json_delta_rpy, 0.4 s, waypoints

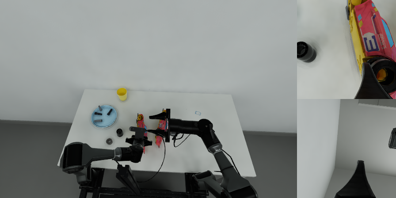R 169 -34 395, 4 100 -7, -99 3 -15, 54. L 210 33 130, 64 1 -77, -6 -100 -6, 37. Camera -134 -39 1023, 57 3 -82, 5 -100 -1

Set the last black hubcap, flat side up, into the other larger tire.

{"right": {"position": {"x": 0.0, "y": 0.2, "z": 0.1}, "grip": 0.55}, "left": {"position": {"x": 3.0, "y": -1.0, "z": -9.0}, "rotation": {"roll": 0.1, "pitch": -0.1, "yaw": -0.6}, "grip": 0.25}}
